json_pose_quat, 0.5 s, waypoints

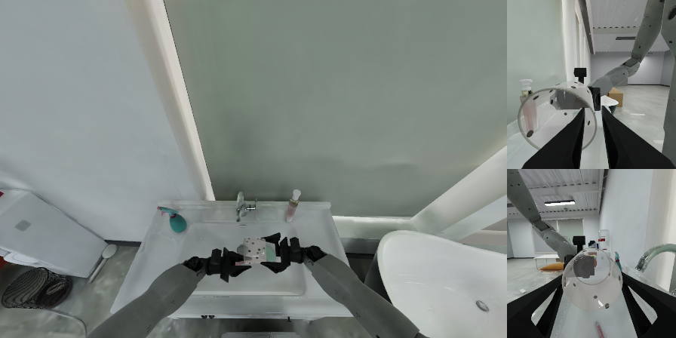R 395 12 361, 1 96 28, 100 -1 -1, 84. L 354 70 362, -1 -96 28, -100 1 1, 25. Base. Camera 159 58 1039, 71 -1 -71, 0 -100 1
{"right": {"position": [0.395, 0.012, 0.361], "rotation": [0.564, -0.429, -0.422, -0.566], "gripper": 0.084}, "left": {"position": [0.354, 0.070, 0.362], "rotation": [0.569, 0.425, -0.426, 0.561], "gripper": 0.025}, "base": [0.000, 0.000, 0.000]}

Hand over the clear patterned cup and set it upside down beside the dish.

{"right": {"position": [0.399, -0.018, 0.364], "rotation": [0.558, -0.440, -0.426, -0.560], "gripper": 0.068}, "left": {"position": [0.356, 0.121, 0.354], "rotation": [0.545, 0.450, -0.425, 0.566], "gripper": 0.060}}
